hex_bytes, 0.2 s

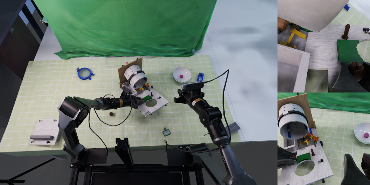R 215 678 393, -24 55 80, 97 6 25, 19. L 15 867 433, 85 44 29, 49 -45 -75, 27. Camera 934, 0 87 49, 100 0 0

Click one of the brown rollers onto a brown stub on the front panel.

800800800800800800D2281D8057F67F58268099D6
